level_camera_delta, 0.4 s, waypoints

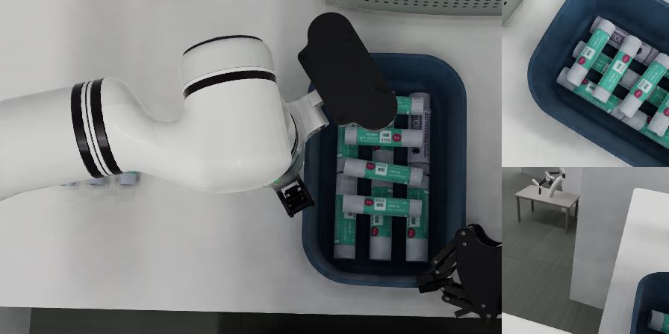R 80 840 33, -81 57 -14, -27 -14 95, 3. L -59 804 135, 2 100 3, 46 2 -89, 29. Camera 903, -11 98 18, 99 12 0

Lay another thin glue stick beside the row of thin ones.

R500500500500500500497 L580509481499550500499
